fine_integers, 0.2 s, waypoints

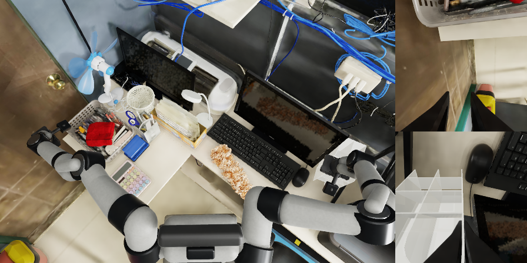R 264 -519 205, 16 -6 -99, 42 91 2, 2. L 413 640 178, 21 18 -96, -71 -65 -28, 24. Camera -28 -6 1270, 41 1 -91, -1 -100 -2
26392,-51945,20459,6425,29004,-319,177,41261,64040,17754,-26346,11614,-1728,2400

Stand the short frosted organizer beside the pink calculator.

23954,-48799,21019,7060,28875,-632,0,41247,64045,17747,-26330,11623,-1721,2454
